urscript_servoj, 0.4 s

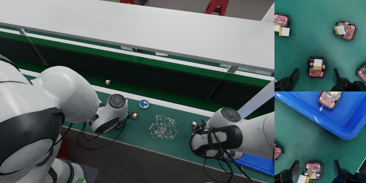R joints -43 4 38 -165 -15 167 72, 341 -315 23, -1 -2 -100, -89 -46 2, 74. L joints -89 10 58 -164 3 171 -86, 331 158 24, 11 12 -99, 78 -63 1, 72. Camera 13 -42 869, 56 15 -81, 26 -97 0
servoj([-0.7536, 0.0715, 0.6678, -2.8806, -0.2564, 2.9172, 1.2502]) # right
rq_move(45) # right
servoj([-1.5577, 0.1693, 1.0156, -2.8644, 0.0541, 2.9849, -1.4977]) # left
rq_move(49) # left

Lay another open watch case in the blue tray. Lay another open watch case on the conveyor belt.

servoj([-0.7277, 0.1130, 0.6423, -2.8705, -0.3207, 2.9452, 1.3041]) # right
rq_move(43) # right
servoj([-1.5331, 0.1988, 0.9844, -2.8516, 0.0422, 2.9763, -1.4956]) # left
rq_move(48) # left
